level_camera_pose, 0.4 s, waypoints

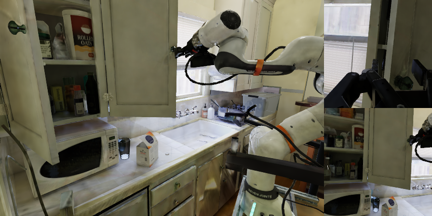R 99 -52 903, -37 28 89, -91 9 -40, 55. Camera 632, 0 24 97, 100 0 0
R525487476463528589409509460055

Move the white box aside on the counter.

R537516494438548562441523423055
